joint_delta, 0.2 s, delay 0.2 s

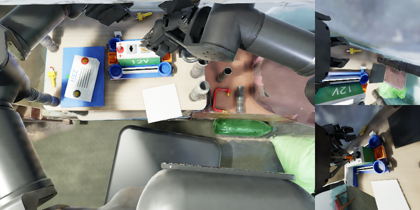R joints -76 -22 79 -97 111 -55 -13, 455 108 130, 11 64 -76, -99 17 -1, 7. L joints -84 34 -104 -59 53 22 -51, 613 173 61, 16 -53 -83, -96 -29 0, 45. Camera 168 55 730, 16 1 -99, 5 -100 0

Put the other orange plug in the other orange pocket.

R573518410486316431816493 L500500500500500500500501
